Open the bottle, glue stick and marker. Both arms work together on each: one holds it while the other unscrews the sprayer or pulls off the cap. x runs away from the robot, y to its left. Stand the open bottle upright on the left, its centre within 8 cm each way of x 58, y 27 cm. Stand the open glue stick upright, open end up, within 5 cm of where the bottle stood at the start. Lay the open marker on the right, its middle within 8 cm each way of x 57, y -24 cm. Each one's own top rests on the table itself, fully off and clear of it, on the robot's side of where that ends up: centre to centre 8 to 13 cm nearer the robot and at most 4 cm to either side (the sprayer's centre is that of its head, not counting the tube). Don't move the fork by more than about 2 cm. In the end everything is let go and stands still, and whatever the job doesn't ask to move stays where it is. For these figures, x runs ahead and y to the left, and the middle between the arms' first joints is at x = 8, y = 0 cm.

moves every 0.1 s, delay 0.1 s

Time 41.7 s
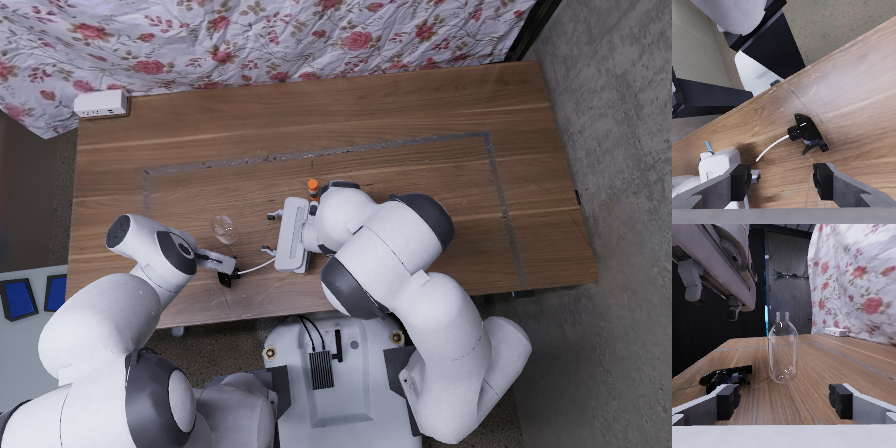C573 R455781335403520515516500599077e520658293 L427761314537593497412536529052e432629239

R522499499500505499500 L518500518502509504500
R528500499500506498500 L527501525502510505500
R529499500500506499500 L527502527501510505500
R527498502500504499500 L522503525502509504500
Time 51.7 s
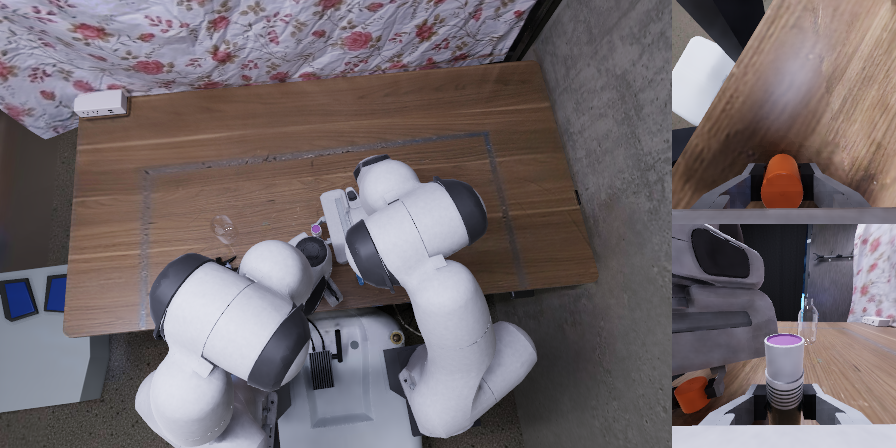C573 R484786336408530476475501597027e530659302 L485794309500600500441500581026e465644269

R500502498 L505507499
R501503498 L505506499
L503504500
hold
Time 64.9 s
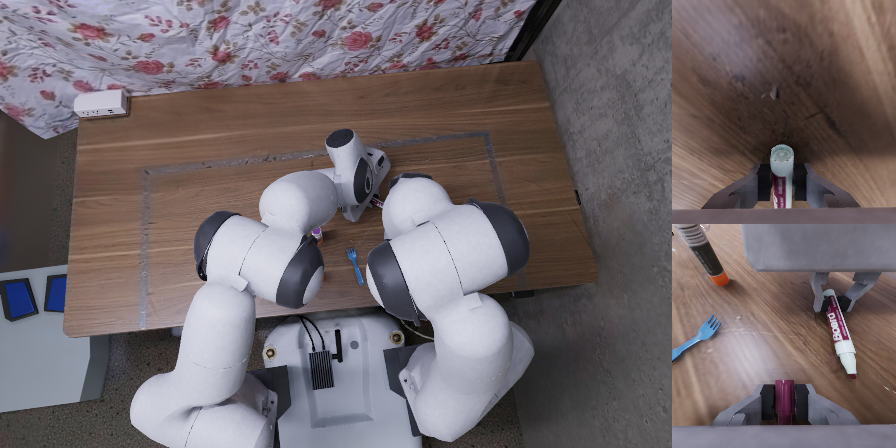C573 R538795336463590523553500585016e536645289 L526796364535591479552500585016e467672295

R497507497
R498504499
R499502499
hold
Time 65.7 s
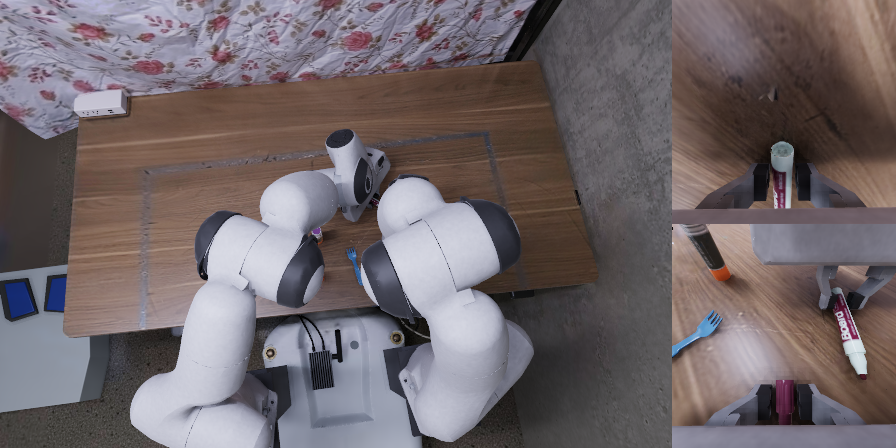C573 R538796335463590523552500585039e535646290 L526796364535591479552500585039e467673295

hold
hold
hold
hold
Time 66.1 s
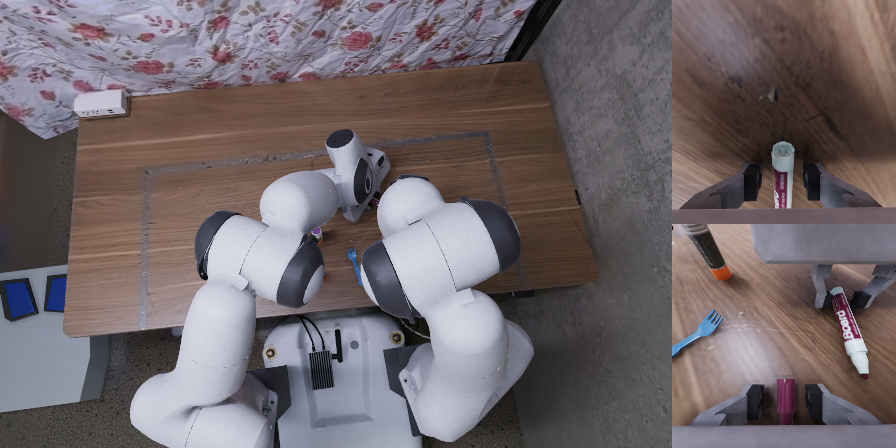C573 R538796335463590523552500585036e538643287 L526796364535591479552500585035e466671295

hold
R508479495 L492479505
R517459490 L484458509
R523443486 L477443511
R523445485 L477446509
R512471491 L489475504
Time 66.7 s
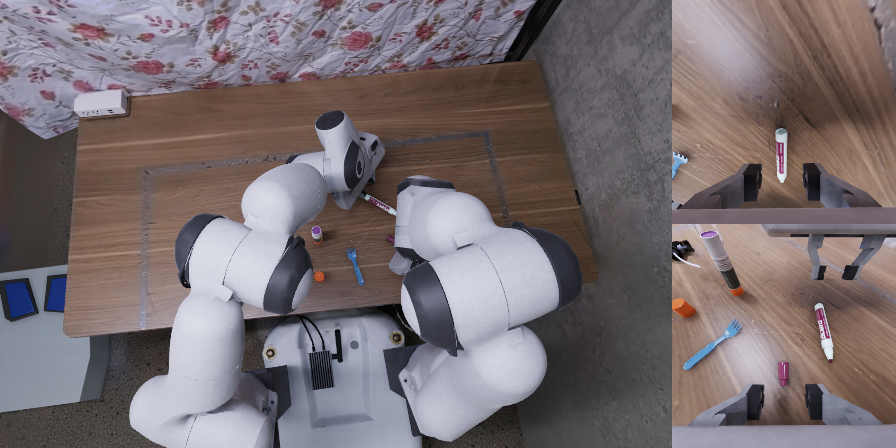C573 R545778331463590524553499585036e550635276 L519776369535591479552500585035e463663291

R503491497 L498496500
R499504500 L502507498
R499503501 L502503500
L500497500
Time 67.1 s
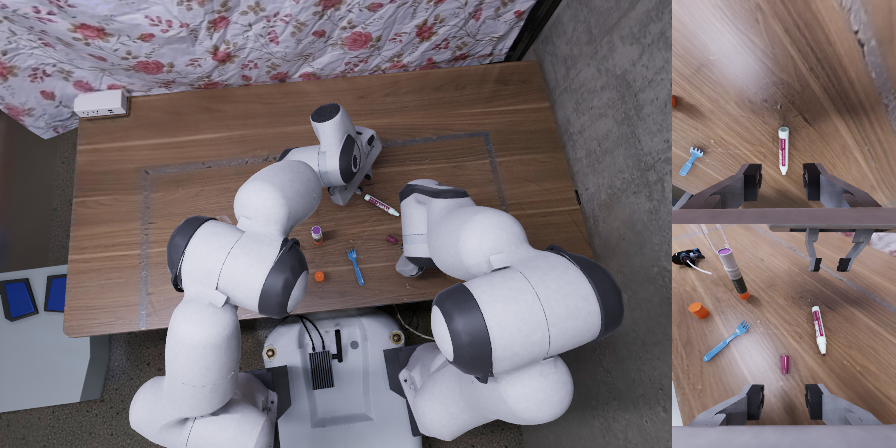C573 R546776330463590523552500585036e556632269 L518775369535591479552500585035e461661290

L500499499
hold
hold
hold
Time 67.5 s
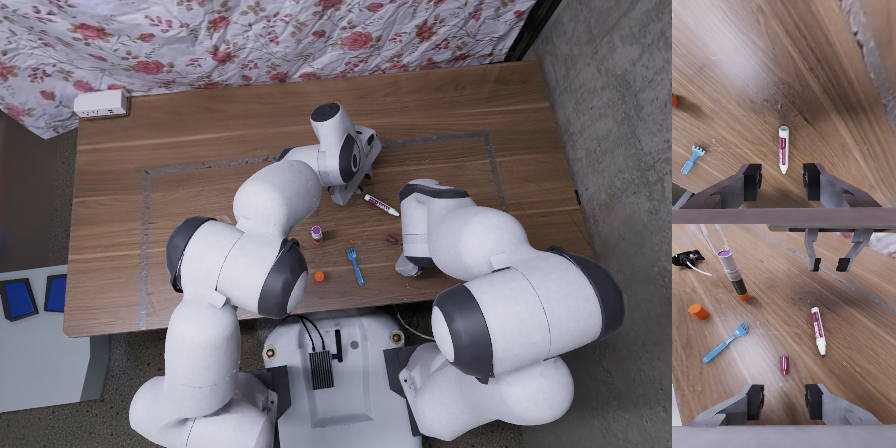C573 R546775330463590523552500585036e556632269 L518775369535591479552500585035e461661290

hold
hold
hold
hold
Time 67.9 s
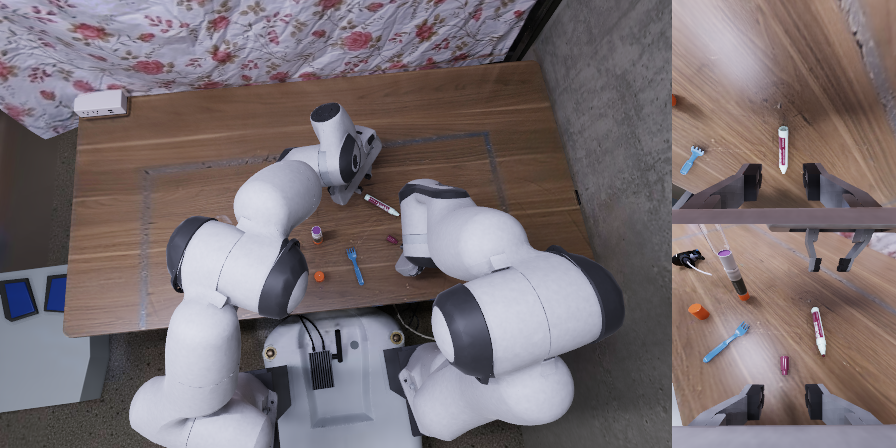C573 R546775330463590523552500585036e556632269 L518775369535591479552500585035e461661290

hold
hold
hold
hold
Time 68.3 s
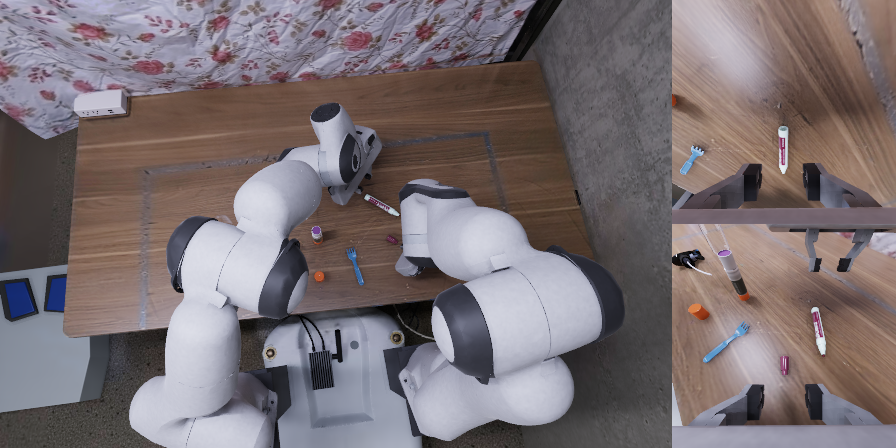C573 R546775330463590523552500585036e556632269 L518775369535591479552500585035e461661290

hold
hold
hold
hold
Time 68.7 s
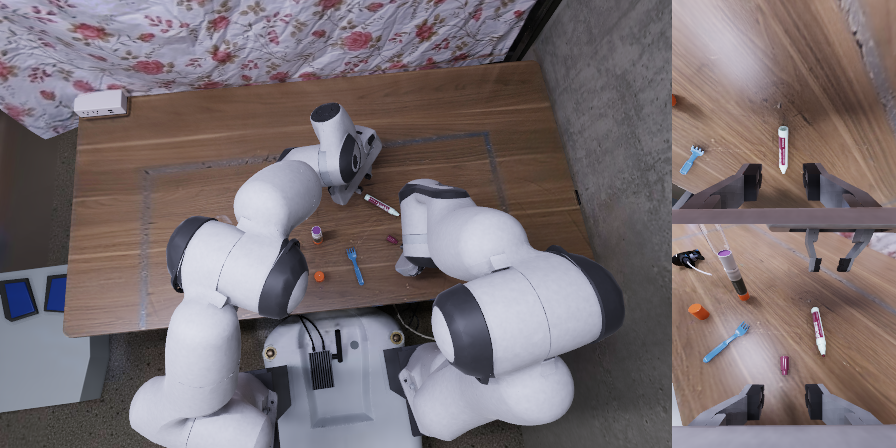C573 R546775330463590523552500585036e556632269 L518775369535591479552500585035e461661290

done
